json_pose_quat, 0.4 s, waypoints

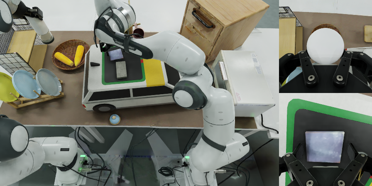R 516 108 255, 1 -1 -100, 32 -95 1, 87. L 557 472 450, 57 3 -82, 5 -100 0, 62. Camera -130 -46 979, 48 2 -88, 1 -100 -2
{"right": {"position": [0.516, 0.108, 0.255], "rotation": [0.003, 0.986, 0.165, 0.004], "gripper": 0.087}, "left": {"position": [0.557, 0.472, 0.450], "rotation": [0.009, -0.954, -0.024, -0.298], "gripper": 0.062}}

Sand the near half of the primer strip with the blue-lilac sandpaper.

{"right": {"position": [0.507, 0.106, 0.250], "rotation": [0.001, 0.987, 0.160, -0.001], "gripper": 0.088}, "left": {"gripper": 0.022}}
